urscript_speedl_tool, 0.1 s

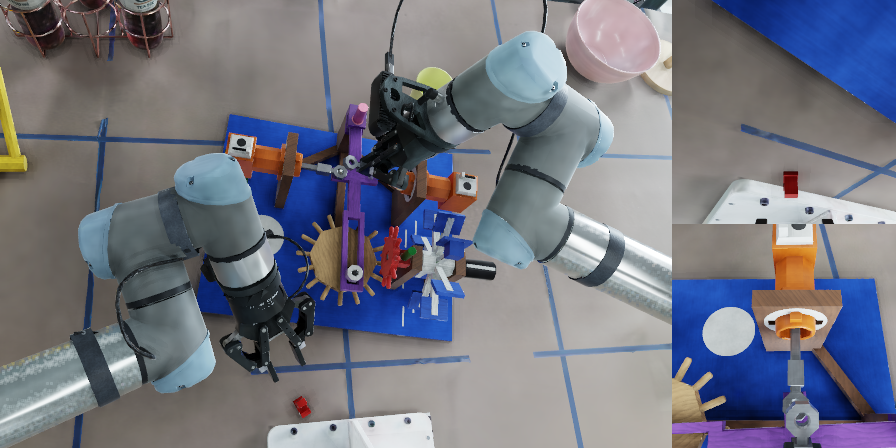R 200 705 361, -34 94 3, 9 0 100, 14. L 87 770 64, 38 70 -60, 85 -1 53, 40. Camera 850, 19 92 34, 98 -20 0

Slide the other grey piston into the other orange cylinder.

speedl(in_tool([-0.015, -0.001, 0.002, 0.00, -0.07, -0.01]), a=5) # right
rq_move(254) # right
speedl(in_tool([0.000, 0.000, 0.000, 0.00, 0.00, 0.00]), a=5) # left
rq_move(138) # left
